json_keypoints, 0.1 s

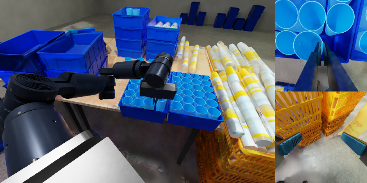R 645 -406 -56, 75 1 -67, -1 -100 -2, 92. L 527 365 133, 19 20 -96, 64 -76 -3, 5. Base. Head 48 41. Camera 123 60 645, 51 56 -66, 74 -67 0
{"right": {"points": [555.5, -407.2, 24.2, 645.3, -350.6, -54.8, 644.6, -462.2, -56.7]}, "left": {"points": [504.3, 340.9, 248.4, 535.1, 355.6, 132.7, 519.3, 374.4, 133.5]}, "base": [0.0, 0.0, 0.000], "head": [0.836, 0.715]}

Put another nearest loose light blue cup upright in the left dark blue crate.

{"right": {"points": [555.4, -407.3, 24.2, 645.2, -350.7, -54.8, 644.6, -462.3, -56.6]}, "left": {"points": [504.1, 341.5, 234.7, 533.0, 358.2, 119.0, 520.1, 373.5, 119.7]}, "head": [0.834, 0.715]}
